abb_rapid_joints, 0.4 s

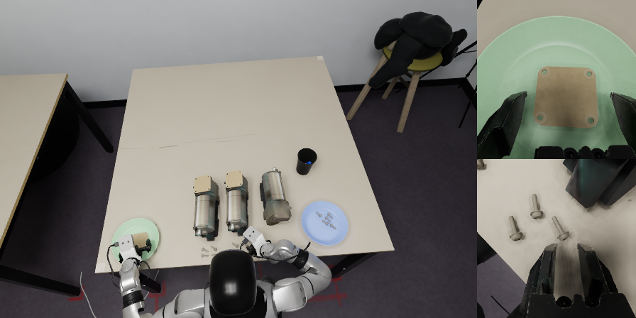R joints -29 -46 30 -39 83 68 -34, 214 -54 24, 41 41 -81, 70 -72 -1, 20. L joints 16 59 33 -2 -55 41 -10, 254 386 37, 77 13 -63, 17 -98 1, 81. Camera -86 -8 1174, 52 -2 -85, -7 -100 -2
T_ROB_R: MoveAbsJ [-28.9,-45.9,29.7,-38.6,83.3,67.9,-34.3], vmax, fine, tool0;
T_ROB_R: g_MoveTo 19.6;
T_ROB_L: MoveAbsJ [16.4,59.3,32.7,-2.4,-55.2,40.9,-10.4], vmax, fine, tool0;
T_ROB_L: g_MoveTo 80.9;

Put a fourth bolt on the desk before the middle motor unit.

T_ROB_R: MoveAbsJ [-8.9,-67.6,11.8,-44.4,69.8,52.8,-4.2], vmax, fine, tool0;
T_ROB_R: g_MoveTo 34.9;
T_ROB_L: g_MoveTo 81.8;
